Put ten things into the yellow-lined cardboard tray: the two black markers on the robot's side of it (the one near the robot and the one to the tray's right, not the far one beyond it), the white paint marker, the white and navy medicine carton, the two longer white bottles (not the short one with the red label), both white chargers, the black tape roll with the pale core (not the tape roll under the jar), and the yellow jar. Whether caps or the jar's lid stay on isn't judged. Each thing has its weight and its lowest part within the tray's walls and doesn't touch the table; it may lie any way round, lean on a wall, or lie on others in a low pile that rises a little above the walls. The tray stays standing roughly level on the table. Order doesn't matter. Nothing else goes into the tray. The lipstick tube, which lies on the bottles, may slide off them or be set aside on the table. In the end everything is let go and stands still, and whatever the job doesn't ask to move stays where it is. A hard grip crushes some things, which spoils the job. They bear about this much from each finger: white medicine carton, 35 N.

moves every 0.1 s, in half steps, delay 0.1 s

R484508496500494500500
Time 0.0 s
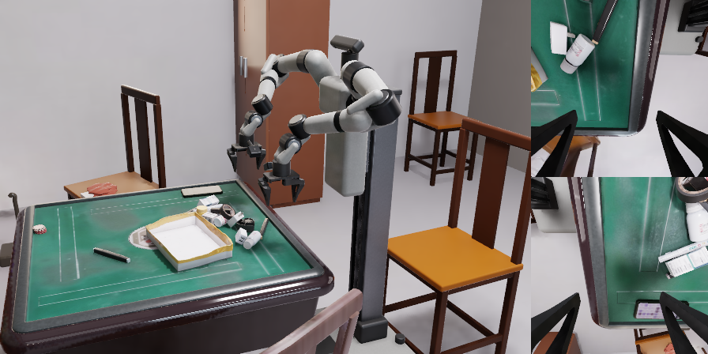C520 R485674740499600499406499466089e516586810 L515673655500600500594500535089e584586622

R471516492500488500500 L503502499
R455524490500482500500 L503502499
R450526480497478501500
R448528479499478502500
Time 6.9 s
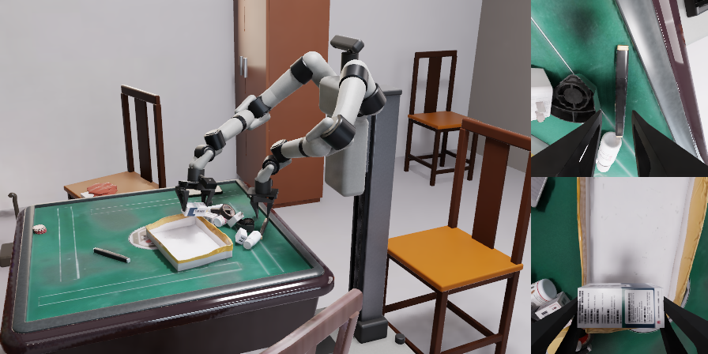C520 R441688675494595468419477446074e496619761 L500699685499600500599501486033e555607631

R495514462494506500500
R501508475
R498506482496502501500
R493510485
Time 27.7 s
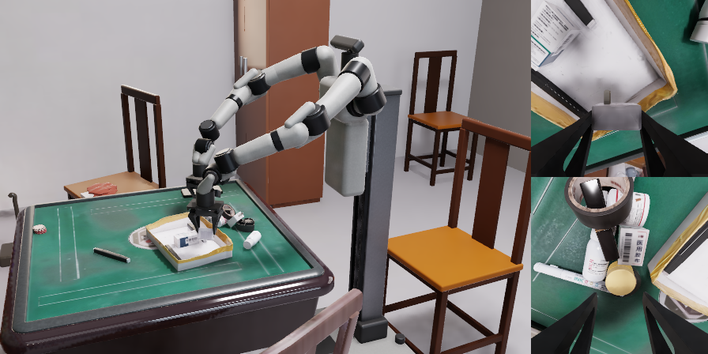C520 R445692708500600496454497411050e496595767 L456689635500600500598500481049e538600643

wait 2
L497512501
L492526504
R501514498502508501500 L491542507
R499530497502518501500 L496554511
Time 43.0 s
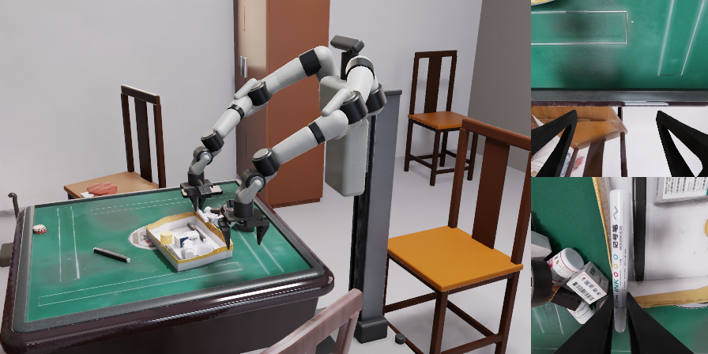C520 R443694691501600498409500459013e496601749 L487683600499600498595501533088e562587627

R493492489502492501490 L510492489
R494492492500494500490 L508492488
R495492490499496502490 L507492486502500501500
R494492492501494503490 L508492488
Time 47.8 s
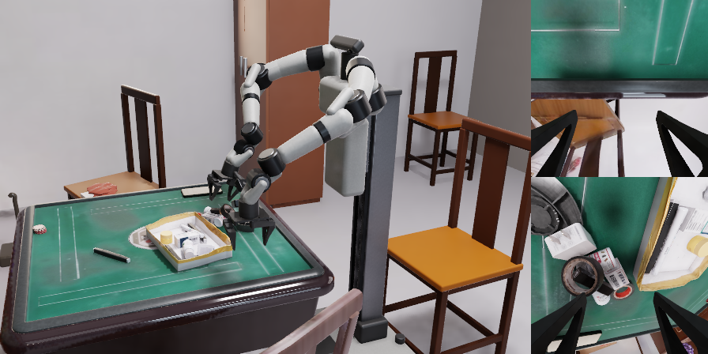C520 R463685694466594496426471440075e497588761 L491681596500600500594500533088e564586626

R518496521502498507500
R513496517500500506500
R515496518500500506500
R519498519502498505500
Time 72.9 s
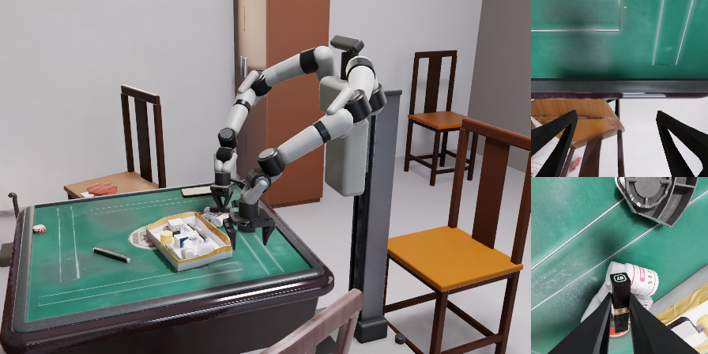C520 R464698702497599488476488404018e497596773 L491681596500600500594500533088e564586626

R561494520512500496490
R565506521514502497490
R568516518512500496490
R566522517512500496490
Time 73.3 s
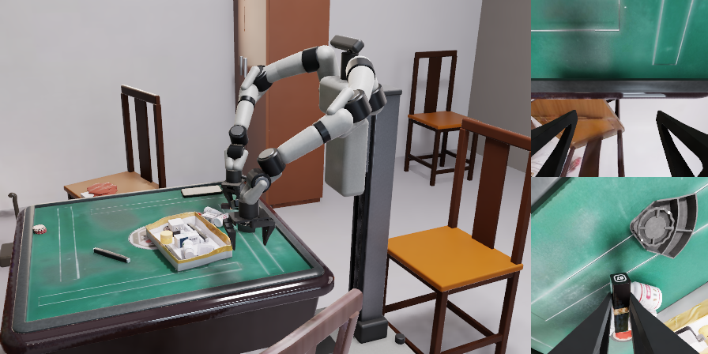C520 R476697704499600495476495403018e498593774 L491681596500600500594500533088e564586626

R536534511507502498490
R519548505
R513546498
R504536501
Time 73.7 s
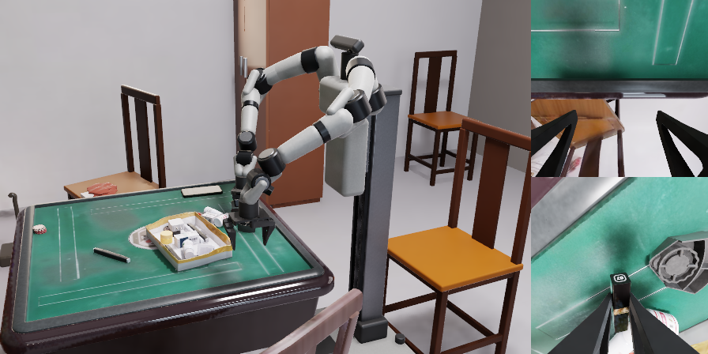C520 R483704706501600499476499403018e497595774 L491681596500600500594500533088e564586626

R500518500502500501514
R498506499502500501512
R500502500500498500509
hold
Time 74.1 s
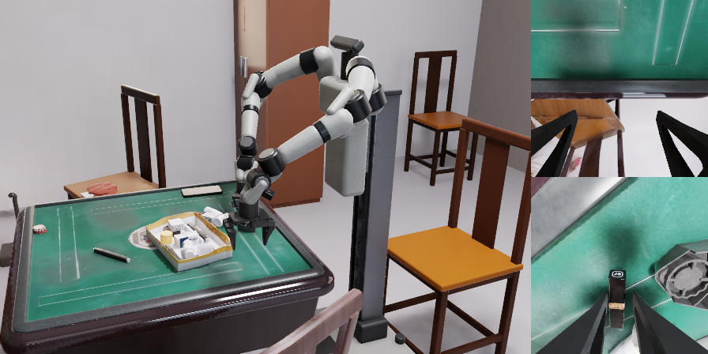C520 R483707705501600500476500403028e497598772 L491681596500600500594500533088e564586626

hold
hold
R499482502
R499464502
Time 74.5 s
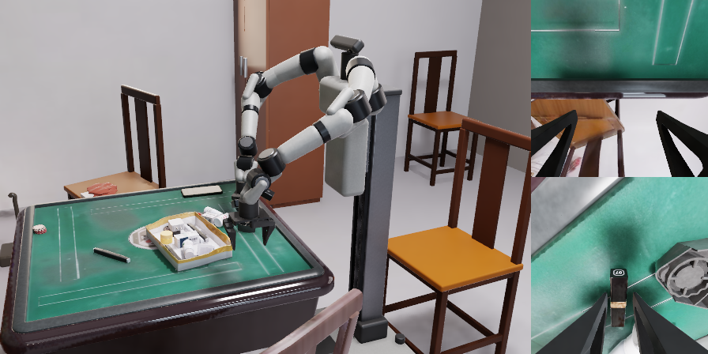C520 R483707706500600500476500403028e497598773 L491681596500600500594500533088e564586626

R486452503497506501500
R475452510495514502500
R451466518490526505500e509488539
R435478521487532508500e509500541
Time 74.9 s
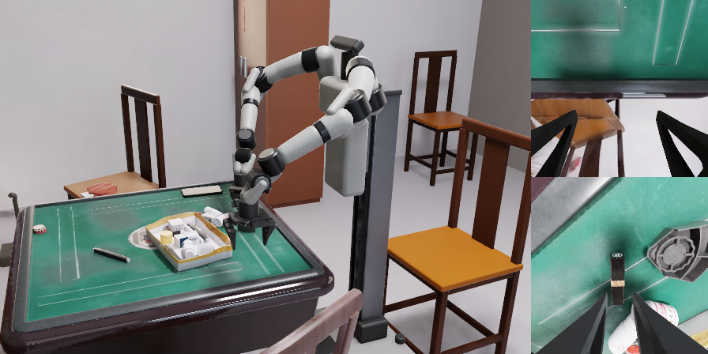C520 R479699706499600497471497404028e498594776 L491681596500600500594500533088e564586626

R433488527484536509523
R443494528485534507523
R445494523485532505514
R448490515487528506500
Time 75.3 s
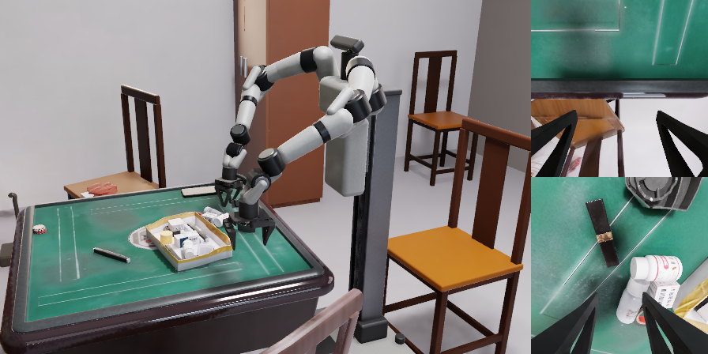C520 R466697711491599488451485414049e499594782 L491681596500600500594500533088e564586626

R459492513490522505500
R476500515495514502500
R478500513496512501500
R478496509495512502500
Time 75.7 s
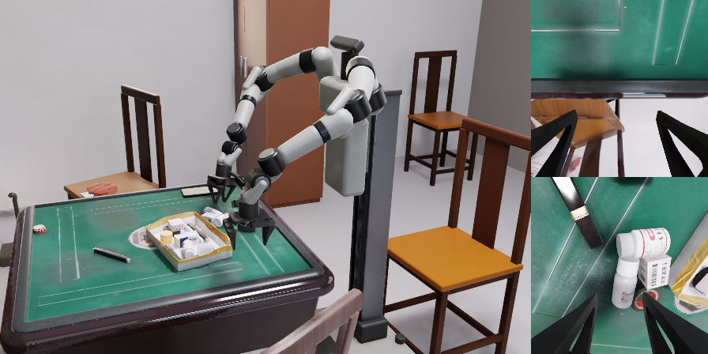C520 R460695712486598483442478422050e500594785 L491681596500600500594500533088e564586626

R473494511495512502500
R479498512497512503500
R483498511497510501500
R487498508497508501500
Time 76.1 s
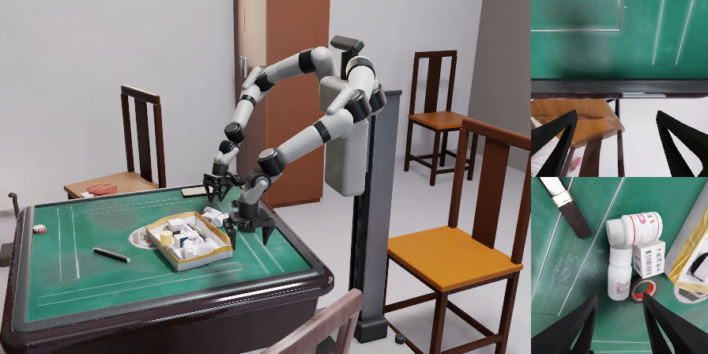C520 R456695713484597481437475426050e500595785 L491681596500600500594500533088e564586626

R485498507497508501500
R485498507497508501500
R487498508497508501500
R488498509497506501500
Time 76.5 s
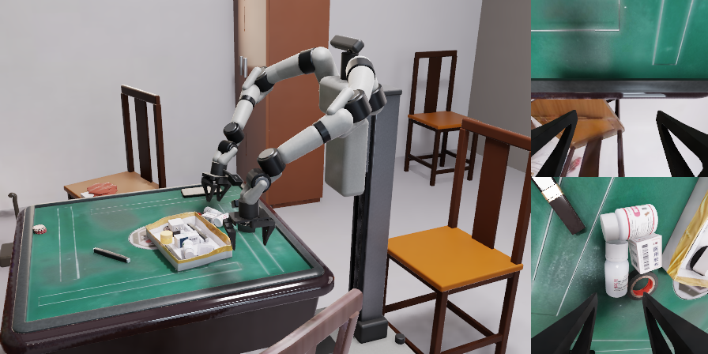C520 R454694713482596480435474429050e500595786 L491681596500600500594500533088e564586626

R491500507
R495500507
R497500503
hold
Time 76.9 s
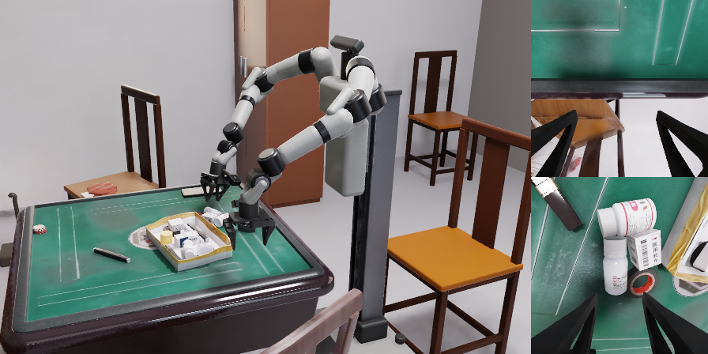C520 R453694714482596480434473430050e500595786 L491681596500600500594500533088e564586626

hold
R497498503
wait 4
R501518498500498500496
R503538497500496500500
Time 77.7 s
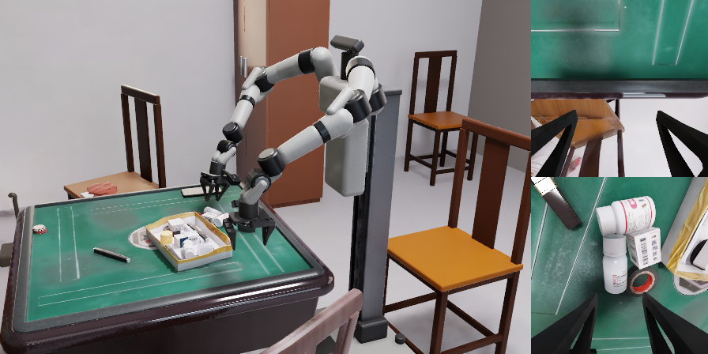C520 R453694714481596480433473431050e500596786 L491681596500600500594500533088e564586626

R505554493
R508554477499494497500
R504542476498494499500
R500530481
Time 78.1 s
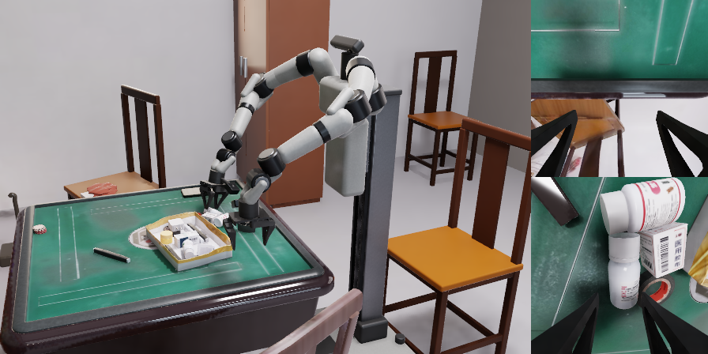C520 R452704715482596481433473431047e499601784 L491681596500600500594500533088e564586626

R503516486498496499491
R505504487498496499491
R504498489500496500482
R502498488500496500482
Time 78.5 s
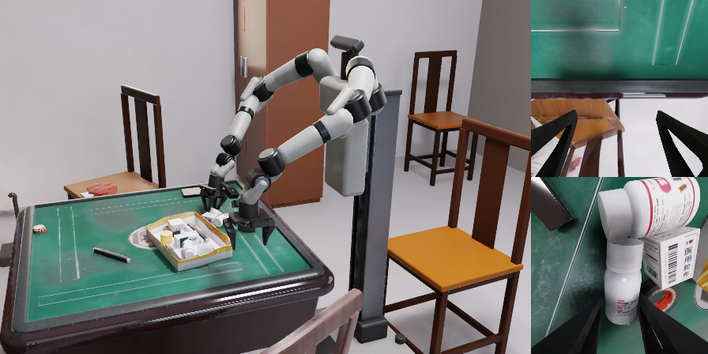C520 R452707715482596480433473430036e499604783 L491681596500600500594500533088e564586626

R504500489500496500482
R503500491500498500491
R505498493500498500491
R498484499500498500491
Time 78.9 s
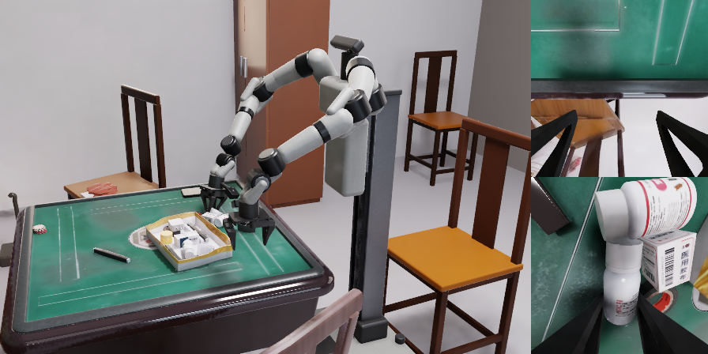C520 R452707714482596480434473430035e499604782 L491681596500600500594500533088e564586626

R494470504
R492444504
R497426503
R498442476499498497490
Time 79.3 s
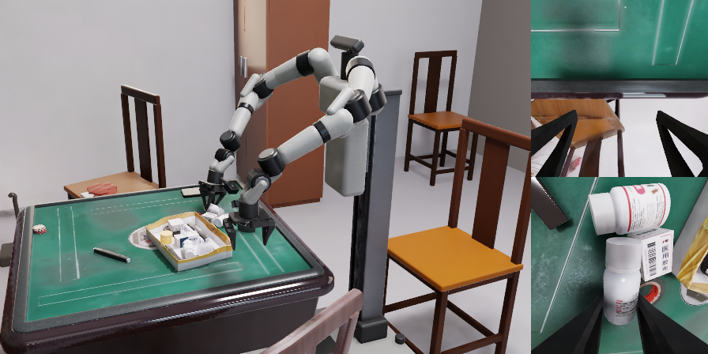C520 R451700713482596479435472429035e499601783 L491681596500600500594500533088e564586626

R498464453499496497490
R506482436498492495490
R510486425498490495490
R503486427498492495490
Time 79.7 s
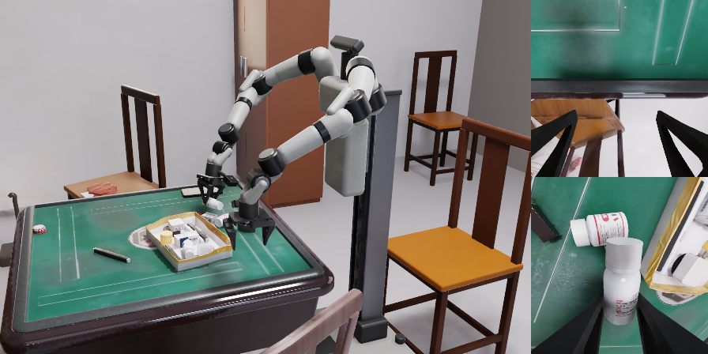C520 R451692704484596477438472427035e498598780 L491681596500600500594500533088e564586626

R504486429498492495490
R506490425496490494490
R507496426498490495490
R509502429498490495490
